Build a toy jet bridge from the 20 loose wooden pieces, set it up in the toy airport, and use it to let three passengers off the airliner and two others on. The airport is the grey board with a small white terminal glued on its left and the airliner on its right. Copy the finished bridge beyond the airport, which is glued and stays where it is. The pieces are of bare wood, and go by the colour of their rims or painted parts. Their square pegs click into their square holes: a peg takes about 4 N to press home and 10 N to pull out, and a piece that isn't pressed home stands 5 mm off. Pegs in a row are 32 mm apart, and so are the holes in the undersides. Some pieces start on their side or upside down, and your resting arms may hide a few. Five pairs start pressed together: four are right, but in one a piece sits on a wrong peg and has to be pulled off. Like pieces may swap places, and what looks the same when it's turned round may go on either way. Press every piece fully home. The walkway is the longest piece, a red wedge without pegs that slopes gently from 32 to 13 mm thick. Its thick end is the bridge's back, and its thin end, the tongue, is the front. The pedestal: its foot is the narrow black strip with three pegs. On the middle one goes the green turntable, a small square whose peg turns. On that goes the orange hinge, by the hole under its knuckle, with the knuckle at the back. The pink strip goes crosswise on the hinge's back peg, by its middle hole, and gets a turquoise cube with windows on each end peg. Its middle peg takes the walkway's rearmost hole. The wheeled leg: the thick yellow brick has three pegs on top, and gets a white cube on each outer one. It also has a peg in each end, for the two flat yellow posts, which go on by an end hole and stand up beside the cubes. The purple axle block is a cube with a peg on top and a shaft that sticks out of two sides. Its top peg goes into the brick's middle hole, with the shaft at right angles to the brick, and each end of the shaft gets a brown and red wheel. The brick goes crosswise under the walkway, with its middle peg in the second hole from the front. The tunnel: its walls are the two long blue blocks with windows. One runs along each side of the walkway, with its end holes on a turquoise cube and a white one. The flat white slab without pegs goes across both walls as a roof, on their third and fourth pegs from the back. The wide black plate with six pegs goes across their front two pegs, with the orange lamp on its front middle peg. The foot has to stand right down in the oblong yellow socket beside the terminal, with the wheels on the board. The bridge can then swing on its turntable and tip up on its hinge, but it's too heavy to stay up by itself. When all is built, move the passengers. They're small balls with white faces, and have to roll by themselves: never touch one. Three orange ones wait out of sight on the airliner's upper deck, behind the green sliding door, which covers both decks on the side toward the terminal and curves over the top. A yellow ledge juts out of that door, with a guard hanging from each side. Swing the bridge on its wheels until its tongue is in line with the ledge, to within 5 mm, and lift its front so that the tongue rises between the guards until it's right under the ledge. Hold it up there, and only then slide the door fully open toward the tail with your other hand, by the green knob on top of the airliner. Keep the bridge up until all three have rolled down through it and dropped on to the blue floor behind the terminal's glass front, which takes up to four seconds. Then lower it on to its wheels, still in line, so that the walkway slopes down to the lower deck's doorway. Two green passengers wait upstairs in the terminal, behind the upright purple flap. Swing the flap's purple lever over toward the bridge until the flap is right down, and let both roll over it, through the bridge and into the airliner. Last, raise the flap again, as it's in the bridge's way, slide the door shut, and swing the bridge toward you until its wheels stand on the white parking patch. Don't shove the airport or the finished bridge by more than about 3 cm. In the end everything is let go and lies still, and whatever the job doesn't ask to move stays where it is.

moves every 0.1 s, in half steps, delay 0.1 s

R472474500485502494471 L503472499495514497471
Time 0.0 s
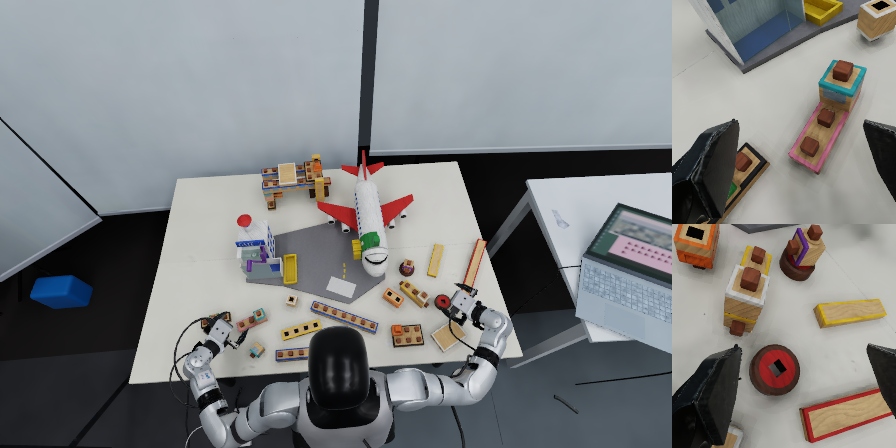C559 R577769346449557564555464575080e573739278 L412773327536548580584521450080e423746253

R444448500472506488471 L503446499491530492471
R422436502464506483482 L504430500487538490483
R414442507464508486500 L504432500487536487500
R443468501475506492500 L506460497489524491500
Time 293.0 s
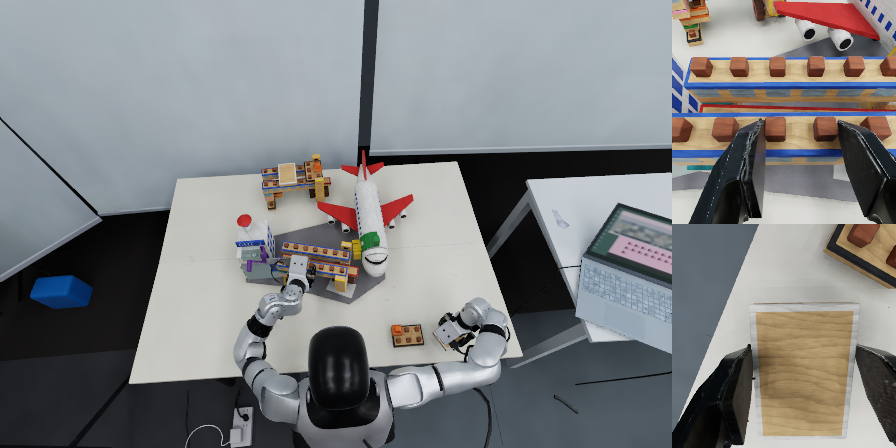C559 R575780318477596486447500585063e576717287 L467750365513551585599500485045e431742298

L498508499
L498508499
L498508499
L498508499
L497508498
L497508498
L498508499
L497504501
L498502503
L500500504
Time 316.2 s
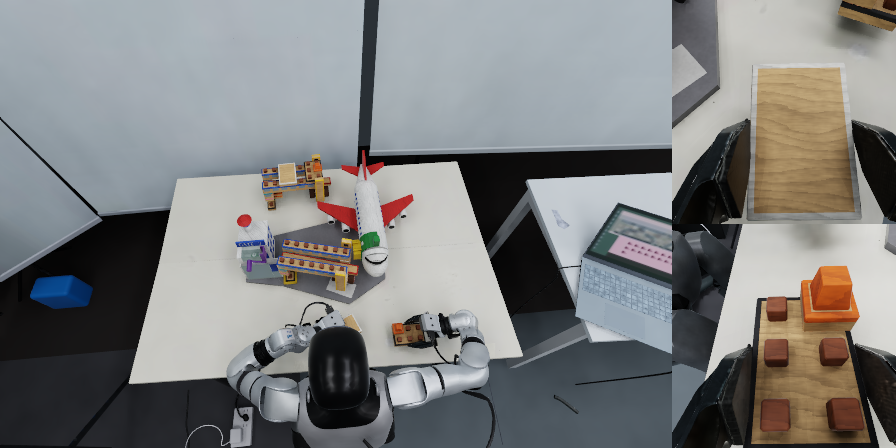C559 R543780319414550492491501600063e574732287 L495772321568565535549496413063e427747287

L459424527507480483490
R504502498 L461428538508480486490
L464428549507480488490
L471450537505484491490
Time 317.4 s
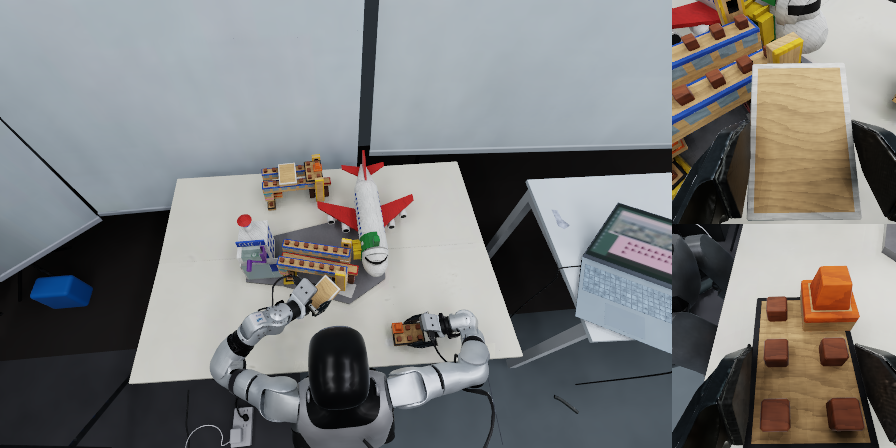C559 R543780319413549492491501600063e574731288 L480744341562550560571497430063e421735289

L471462548502484497490
L468460553502482497490e511486528
Re499492509 L466448566505478496490
Re499492509 L472464546504482498490
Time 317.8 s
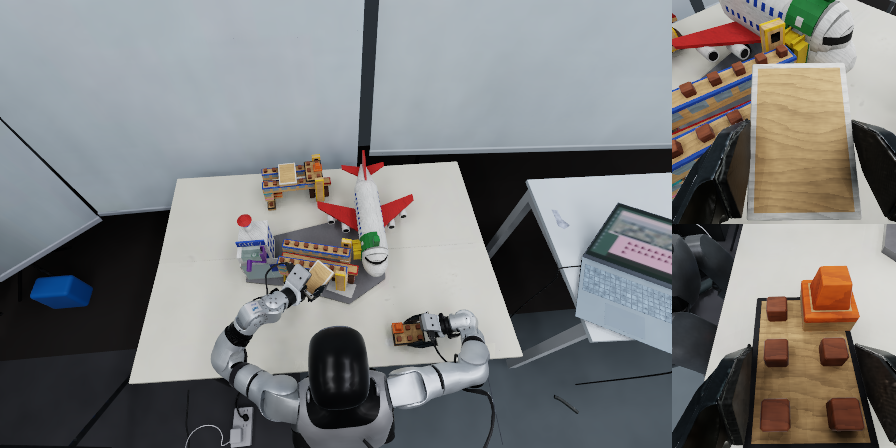C559 R543780319413549492491500600063e574731288 L476737349557548567577498436063e422731293

L474464556505478499490
R499504495 L483466564506478501490
L483460576506474501490
L497496568499468509490
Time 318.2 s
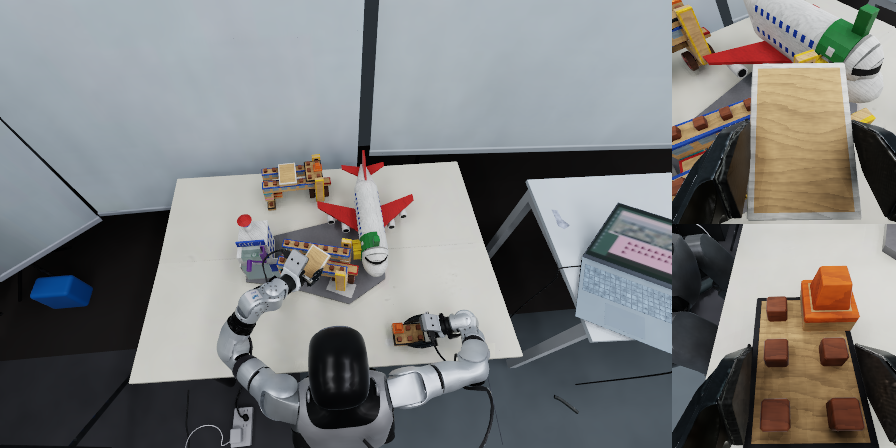C559 R543780319413549492491501600063e574730289 L474731359550545574583500445063e426729299

L516530559491466511490
L519534539491474511490
L496530530483474509490
L478522529478470506490
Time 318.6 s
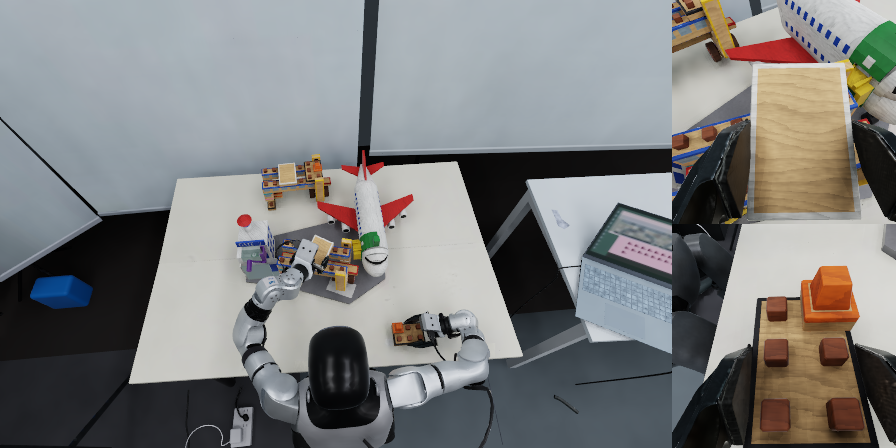C559 R543780319414550492491501600063e574730289 L476735368533551579591504459063e434728307

L472524528470468503490
L465522524468470502490
L472514516477478500490
L479514511485486498490
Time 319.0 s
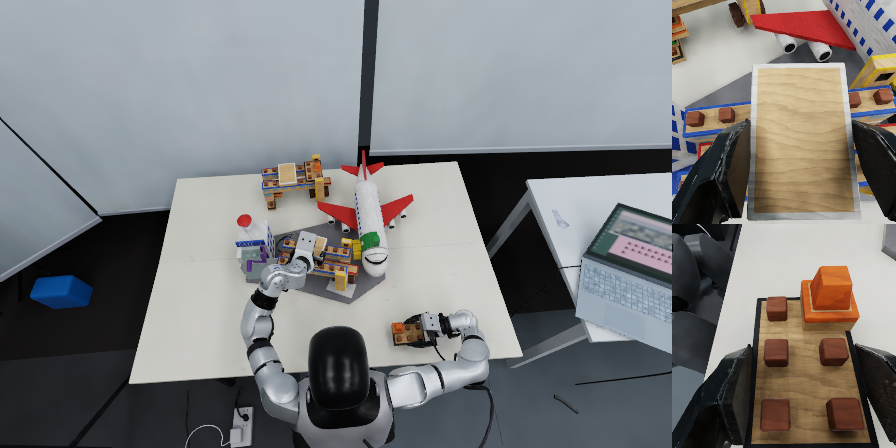C559 R543780319413549492491501600063e574730289 L472740373518564575597502476063e438726310

L486512508489490498490
L488508509491492499490
L490506508493492500490
L493502508496494500490e513500505
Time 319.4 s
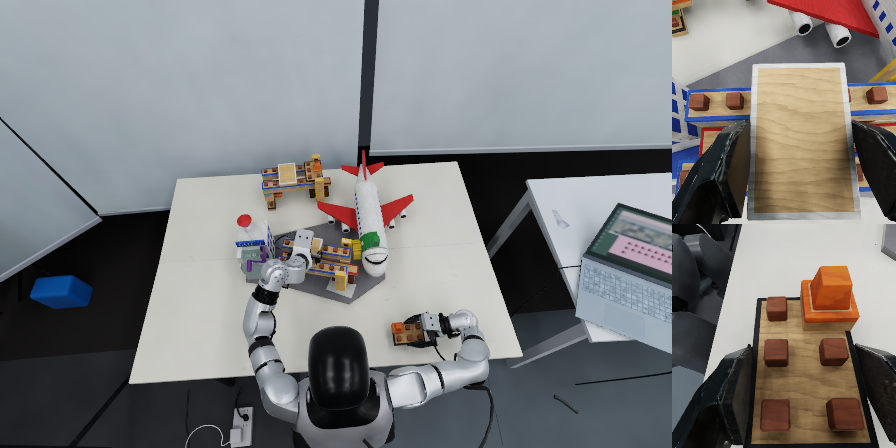C559 R543780319413549492491501600063e574730289 L469744374513570570598500482063e440725311

L497502505
L497500505
L492502505
L500494504
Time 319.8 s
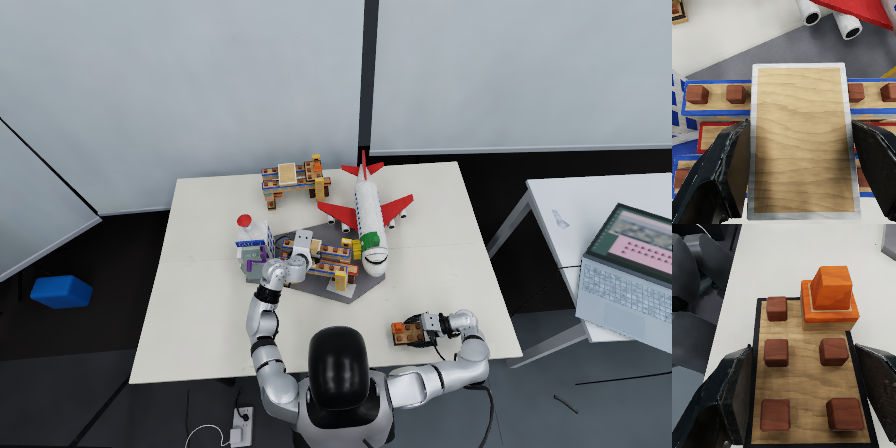C559 R543780319413549492491501600063e574730290 L468747374511572568599500484063e441726312

Re498494508 L502488504
Re498494508 L502486504
R502502497 L502486504
R503504495 L502486504
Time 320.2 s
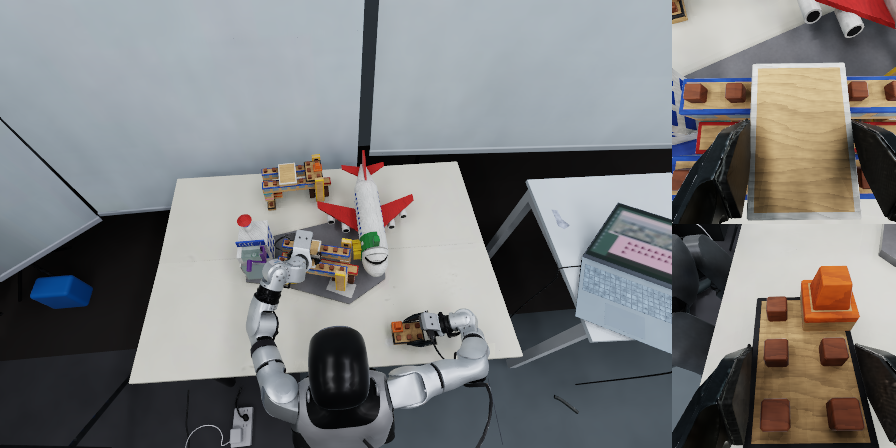C559 R543779319413549492491500600063e573730290 L468748375511572568599500484063e441726312

L502486504
L501488503
L501490503
L502492501
